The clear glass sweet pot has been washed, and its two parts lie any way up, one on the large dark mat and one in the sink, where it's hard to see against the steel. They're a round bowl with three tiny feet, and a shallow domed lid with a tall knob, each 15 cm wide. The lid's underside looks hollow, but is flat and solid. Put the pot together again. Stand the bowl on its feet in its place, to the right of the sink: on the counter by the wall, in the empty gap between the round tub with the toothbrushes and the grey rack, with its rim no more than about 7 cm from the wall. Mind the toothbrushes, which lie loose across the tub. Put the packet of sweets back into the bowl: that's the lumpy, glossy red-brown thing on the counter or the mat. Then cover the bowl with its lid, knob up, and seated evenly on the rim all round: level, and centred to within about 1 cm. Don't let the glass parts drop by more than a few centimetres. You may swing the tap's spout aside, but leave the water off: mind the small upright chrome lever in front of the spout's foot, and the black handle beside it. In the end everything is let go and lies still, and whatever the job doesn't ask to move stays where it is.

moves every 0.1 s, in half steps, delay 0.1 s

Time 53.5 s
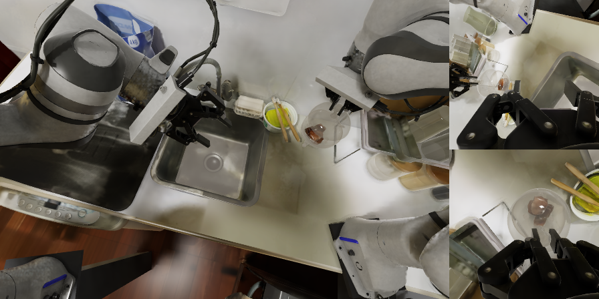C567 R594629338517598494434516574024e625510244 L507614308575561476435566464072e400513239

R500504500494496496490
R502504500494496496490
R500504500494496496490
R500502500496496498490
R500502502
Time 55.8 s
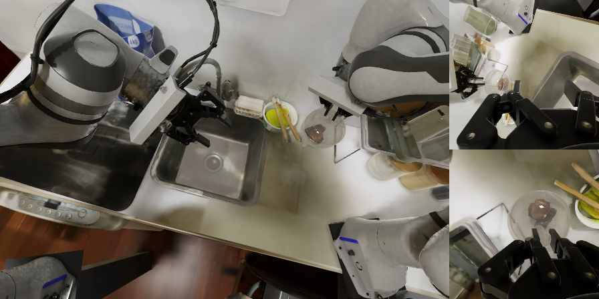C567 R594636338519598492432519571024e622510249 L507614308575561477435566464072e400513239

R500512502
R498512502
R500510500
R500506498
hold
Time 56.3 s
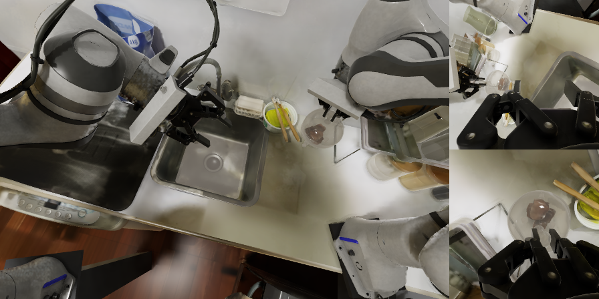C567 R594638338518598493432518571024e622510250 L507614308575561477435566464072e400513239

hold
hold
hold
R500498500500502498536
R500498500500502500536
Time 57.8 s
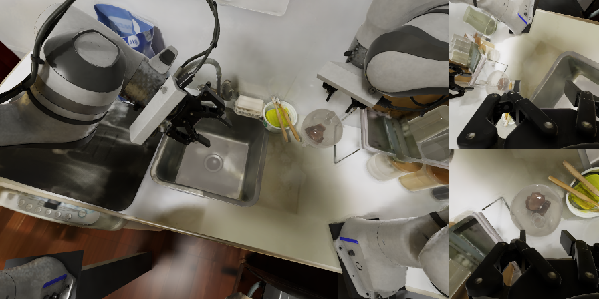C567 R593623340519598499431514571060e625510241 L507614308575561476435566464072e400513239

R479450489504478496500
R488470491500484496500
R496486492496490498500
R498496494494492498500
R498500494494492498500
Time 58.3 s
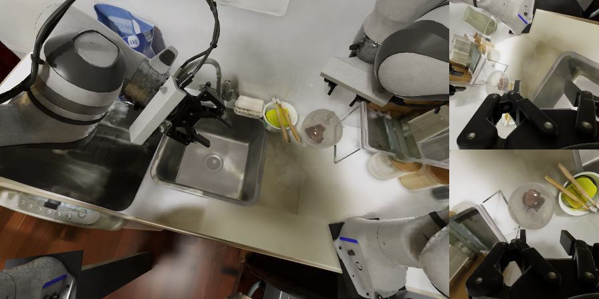C567 R590616339520598506426512566060e628511235 L507614308575561476435566464072e400513239

R498500494494494498500
R498500494494494498500
R496498498
R496498500
R496500502
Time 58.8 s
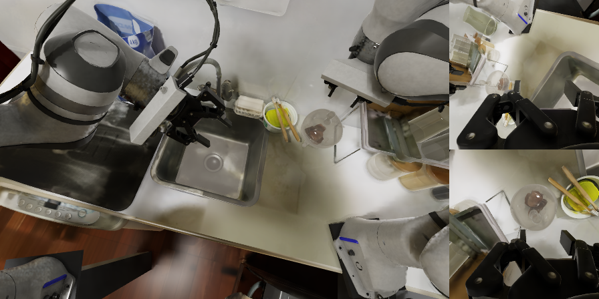C567 R590616338521598504423514563060e628511235 L507614308575561476435566464072e400513239

R498502502
R498504502
hold
hold
hold
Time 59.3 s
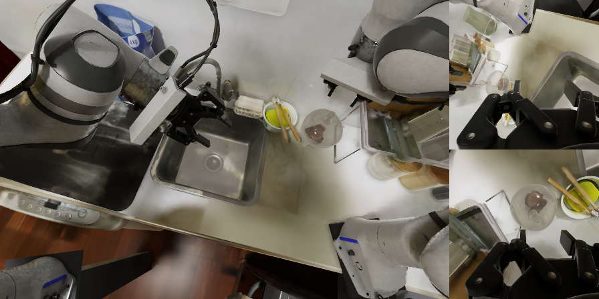C567 R590616339521598503423515563060e628511236 L507614308575561476435566464072e400513239

hold
hold
hold
hold
hold
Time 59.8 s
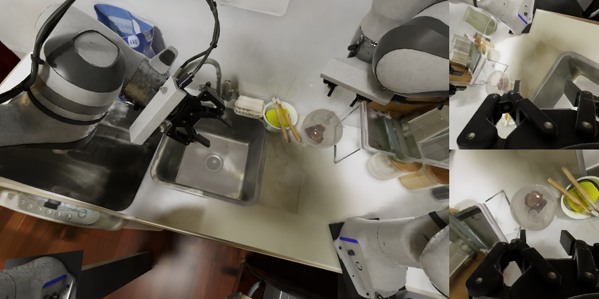C567 R590616339521598503423515563060e627511236 L507614308575561476435566464072e400513239

hold
hold
hold
hold
hold
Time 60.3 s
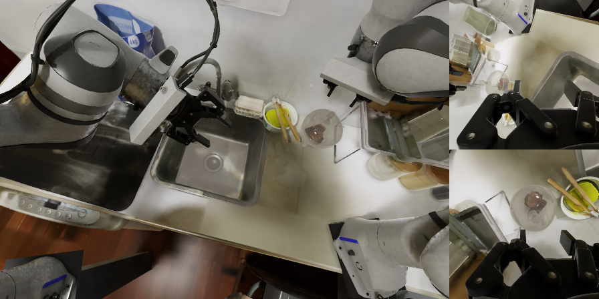C567 R590616338521598503423515563060e627511236 L507614308575561476435566464072e400513239

hold
hold
hold
hold
hold
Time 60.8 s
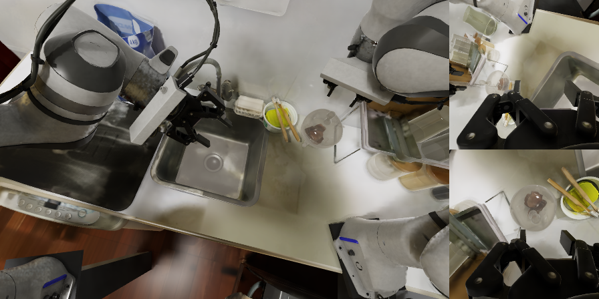C567 R590616338521598503423515563060e627511236 L507614308575561476435566464072e400513239

done
